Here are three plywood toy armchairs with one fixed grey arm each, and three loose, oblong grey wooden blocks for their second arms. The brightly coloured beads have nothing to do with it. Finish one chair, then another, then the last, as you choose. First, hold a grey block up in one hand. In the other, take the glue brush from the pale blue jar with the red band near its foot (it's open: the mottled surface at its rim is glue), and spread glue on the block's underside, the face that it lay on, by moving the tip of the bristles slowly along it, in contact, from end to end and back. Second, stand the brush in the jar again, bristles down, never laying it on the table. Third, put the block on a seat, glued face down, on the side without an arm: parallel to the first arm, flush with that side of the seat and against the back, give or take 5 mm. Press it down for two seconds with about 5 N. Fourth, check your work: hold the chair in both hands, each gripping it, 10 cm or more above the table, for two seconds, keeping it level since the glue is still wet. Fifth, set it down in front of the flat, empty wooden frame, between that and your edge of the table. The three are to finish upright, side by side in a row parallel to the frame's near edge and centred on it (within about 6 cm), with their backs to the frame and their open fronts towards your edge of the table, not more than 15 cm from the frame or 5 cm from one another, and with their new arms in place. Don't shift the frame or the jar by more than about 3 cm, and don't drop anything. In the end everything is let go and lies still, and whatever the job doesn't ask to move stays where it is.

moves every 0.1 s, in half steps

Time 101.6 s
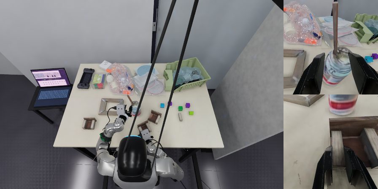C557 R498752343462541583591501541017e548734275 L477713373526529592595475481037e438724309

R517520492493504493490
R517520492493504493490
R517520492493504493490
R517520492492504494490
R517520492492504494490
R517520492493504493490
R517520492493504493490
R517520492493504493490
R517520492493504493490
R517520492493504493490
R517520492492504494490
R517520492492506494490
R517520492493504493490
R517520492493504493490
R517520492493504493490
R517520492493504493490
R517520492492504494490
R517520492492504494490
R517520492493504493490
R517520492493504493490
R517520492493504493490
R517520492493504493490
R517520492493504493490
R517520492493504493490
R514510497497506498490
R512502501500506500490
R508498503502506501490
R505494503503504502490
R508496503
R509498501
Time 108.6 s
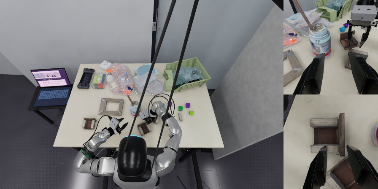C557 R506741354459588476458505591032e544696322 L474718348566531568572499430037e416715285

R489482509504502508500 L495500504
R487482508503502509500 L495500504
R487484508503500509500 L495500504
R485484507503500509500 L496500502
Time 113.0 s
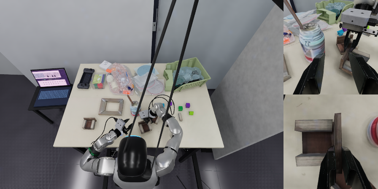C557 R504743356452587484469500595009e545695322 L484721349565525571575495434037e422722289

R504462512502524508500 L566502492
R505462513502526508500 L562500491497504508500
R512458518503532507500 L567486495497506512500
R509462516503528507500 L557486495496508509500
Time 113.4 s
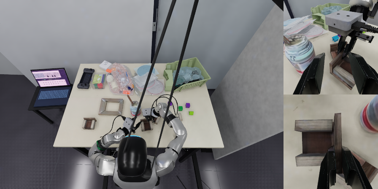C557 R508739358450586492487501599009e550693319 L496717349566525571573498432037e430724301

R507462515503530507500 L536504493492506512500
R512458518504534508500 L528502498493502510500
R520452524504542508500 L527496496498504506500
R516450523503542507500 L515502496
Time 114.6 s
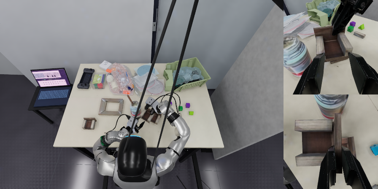C557 R514723366457586526554502584009e552685318 L500718349565531569573499431037e435723308

R483470515503520507500 L504498498
R481470514503518507500 L504498498
R483470515505518506500 L505498496
R484474513505512506500 L504498498
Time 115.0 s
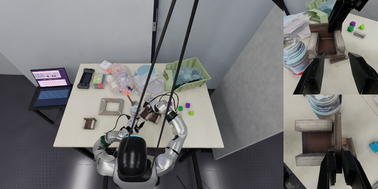C557 R512721368460587531564502577009e548684320 L500718349565531569573499431037e435723308

R482474512505512506500 L504498498e497492505
R484474513504514505500 L505498496e497492505
R484476509504510505500e492486502 L507496497
R490478508505504506500e498484499 L507496497
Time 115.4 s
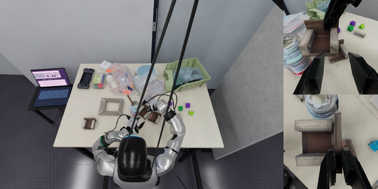C557 R511719369463586534569502572009e546684321 L500718349565531569573500431037e434722308

R492486504504500505500 L506494499
R492490504504500505500 L504494498
R494486505504500505500 L503496499
R491484506505498506500 L503496499
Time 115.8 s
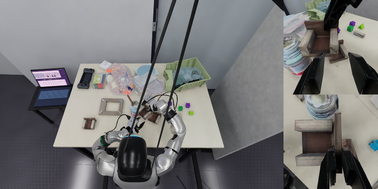C557 R511720369463587534569502572009e547683321 L500718349566531569572500431037e434722308

R493484507505498506500 L503496499
R494484508507500505500 L503496499
R494486505504500505500 L503496499
R494486505504500505500 L503496499
R494486505504500505500 L503496499
R494486505505500503500 L503496499
R494484505505500503500 L503496499
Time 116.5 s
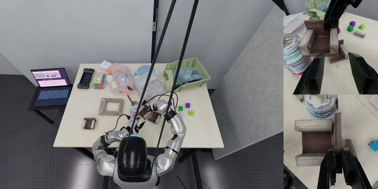C557 R511720369463586534569502572009e547683321 L500718349566531569572500431037e434722308

R494486505505500503500 L507498507
R491484506505498506500 L511498515
R491484506505498506500 L518502527501500503500
R491484506505498506500 L520504531
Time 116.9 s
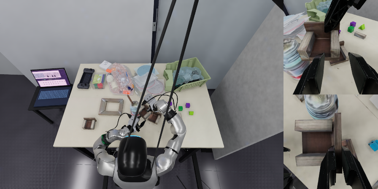C557 R511720369463586534570502572009e547683321 L502718352566532568572500431037e436722309

R493486507505500503500 L518506527
R493486507505500503500 L516508523
R494486505505500503500 L516502518
R492484504504500505500 L515500517
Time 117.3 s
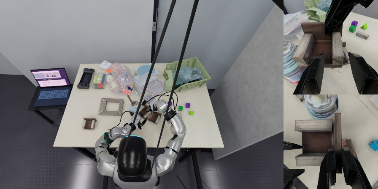C557 R511720369463587534570502572009e547683321 L505720355565533568572500431037e438722311

R492484504505498506500 L514500515
R491484506505498506500 L513500513
R493484507505498506500 L514498512
R493486507504500505500 L514498512
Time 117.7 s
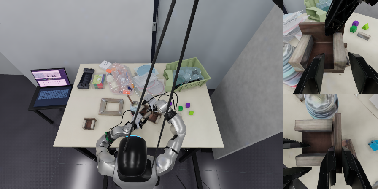C557 R511720369463586534569502572009e547683321 L506721358565533568573500431037e440721312

R493486507504500505500 L510496510
R493486507505500503500 L507494505503500499495
R491486506505498503500 L506492502503502499495
R492484504505498503500 L504492501503502499494
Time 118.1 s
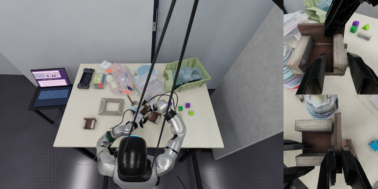C557 R511720369463587533570502572009e547683321 L507722358565533568572500431032e440721313

R492484504507500505500 L504492501503502499494
R491484506505500506500 L504492501504500501494
R491484506505500506500 L503492502504500501494
R492486504504500505500 L503494502503500499494
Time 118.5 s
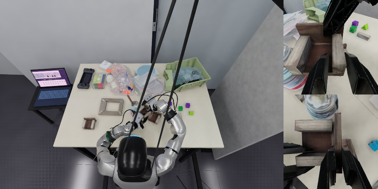C557 R511719369463586534569502572009e547683321 L507722358565533568572500431023e440721313

R492486504504498505500 L504492501503500499494
R492486504504498505500 L502492501503500499494
R493486507504500505500 L503492499503500499494
R494486505504500505500 L502492501503500499494
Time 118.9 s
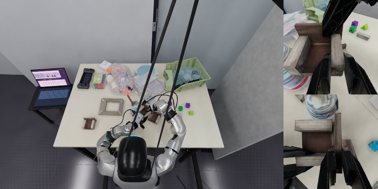C557 R511719369463586534569502572009e547683321 L507722358566533568572500431017e441721313

R494486505504500505500 L502492501503500499494
R495486504505500503500 L502492501503500499495
R495486504505500503500 L502492501503500499495
R495486504504500505500 L502492501503500499507
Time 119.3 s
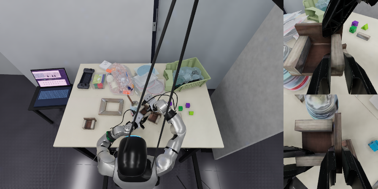C557 R511719369463586534569502572009e547683321 L507722358565533568572500431017e441721313

R494486505504500505500 L502492501
R494486505504500505500 L502492501
R495486507504500505500 L502494501
R494486505504500505500 L502494501
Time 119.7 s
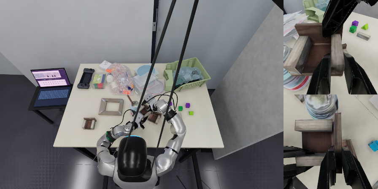C557 R511719369463586534569502572009e547683321 L507722358565533568572500431017e441721313

R494486505505500503500 L502494501
R494486505505500503500 L502494501
R494486505504500505500 L502494501
R493486503504498505500 L502494501
R495486504504498505500 L502496501
R494488505 L502496501
R494488505
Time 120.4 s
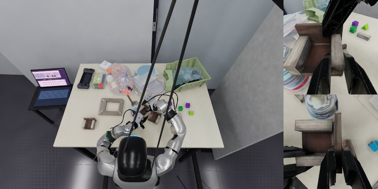C557 R511719369462586534569502572009e547683321 L507721358565533568572501431017e441721313

R493488503
R493488503
R493488503
R494492501503500502505 L500498500501500498505
R496494502
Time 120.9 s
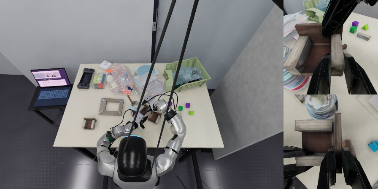C557 R511719369462586534569501572009e547683321 L507721358565533568572501431017e441721313

R500498500502500501500
R501502498499500502500
hold
hold
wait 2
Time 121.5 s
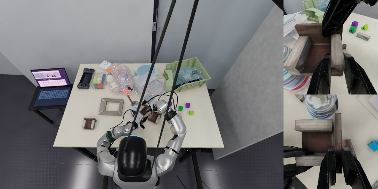C557 R511719369462586534569501572009e547683320 L508721358566533568572500431017e441721313

hold
hold
hold
hold
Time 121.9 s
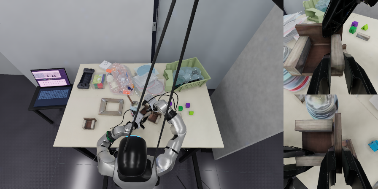C557 R511719369462586534569502572009e547683320 L508721358566533568572500430017e441721313

hold
hold
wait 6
R499500502500500500531
R499500502500500500531
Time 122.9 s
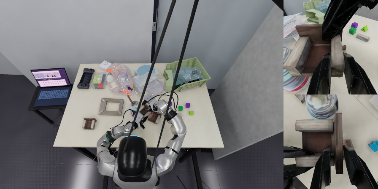C557 R511719369462586534569502572028e547683320 L508721358566532568572500431017e441721313

R500500500500500500519
hold
hold
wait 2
R508486496
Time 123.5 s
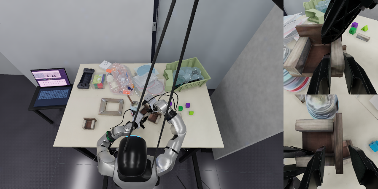C557 R511719369461586534569503572039e547682320 L508721358566532568572500431017e440721313

R514474490
R538464487499496497495e520458477 L495508487499504502500
R552460487501492496495e526452469 L489516473499506502500
R564490498497486493494 L479528449499512502500
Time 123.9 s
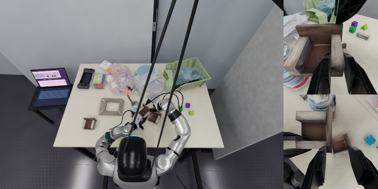C557 R518713366461586532567503574034e551677317 L505722356566533568571501430017e438722310

R569522509496484492500 L472536438499514502500
R566530516498484492500 L475528437501514498500
R554542520500482490500 L475516441501516496500
R546556522500482490500 L465514445499514497500
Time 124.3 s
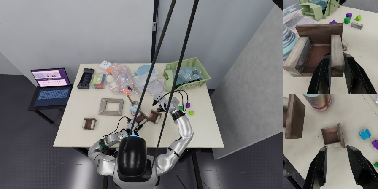C557 R528720368462589525560503580032e553678316 L499728346570534563567501425017e428723300

R540558523500482490500 L461510451499512497500
R520560524500482493500 L452494467501508496500
R505566525501482491500 L439482483503504495500
R497560522500484493500 L438478492
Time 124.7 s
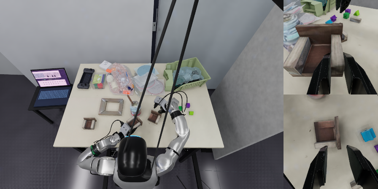C557 R530733371463591519551503586032e550684319 L487729342571534562565502424017e418717289

R498542518502488494500 L440476500502494494500
R497528515502492494500 L434476508502488494500
R497522512502494494500 L434480511499486494500
R502512508 L431488516501478496500e483460457
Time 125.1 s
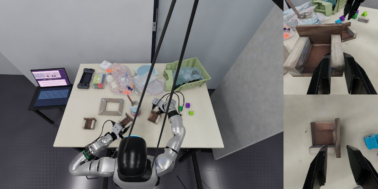C557 R528738373464592517546502589032e546688321 L477726342567533566570502428017e413710280

R505504506 L426496520501468496500e490470457
R505498503 L445502513501474496500
R505498503 L444506518501470496500
R505498503 L433516520499464497500
